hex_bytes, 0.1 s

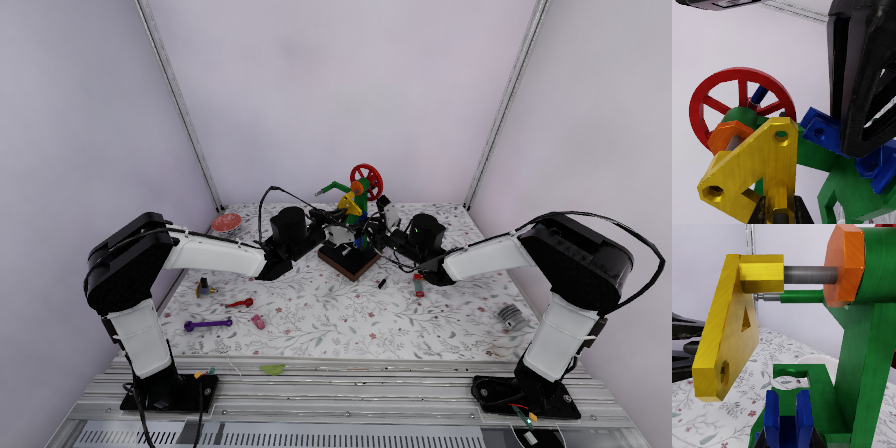R 72 443 545, -73 0 69, 69 -1 73, 18. L 14 404 536, 68 -1 74, 19 97 -17, 14. Camera 666, -1 64 77, 100 2 0

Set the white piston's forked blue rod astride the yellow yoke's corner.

800800800800800800D8E80580580C800800800FFF
